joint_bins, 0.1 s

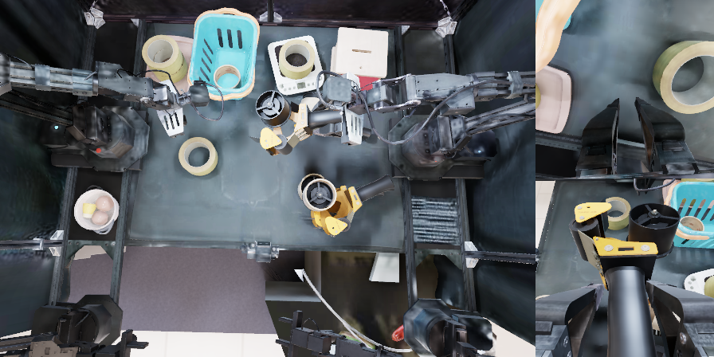R joints 2 -30 34 -3 40 5, -11 -114 262, 0 69 -72, 100 0 0, 45. L joints 10 -22 54 2 49 -10, 48 256 79, 5 -12 -99, -95 -31 -1, 19. Camera -280 -4 959, 18 0 -98, 3 -100 0

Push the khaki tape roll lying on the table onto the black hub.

128 128 128 128 128 128 135 120 140 117 126 134 142 120
